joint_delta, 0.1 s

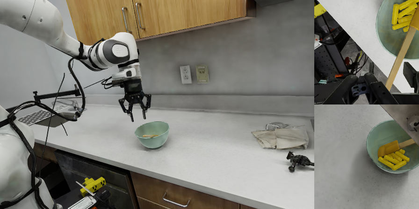R joints -14 -11 30 -132 -1 113 121, 427 106 179, -13 -15 -98, 96 -26 -9, 49. Camera 118 -556 467, 50 80 -32, 80 -57 -17

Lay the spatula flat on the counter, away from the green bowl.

R486566516550457496639498
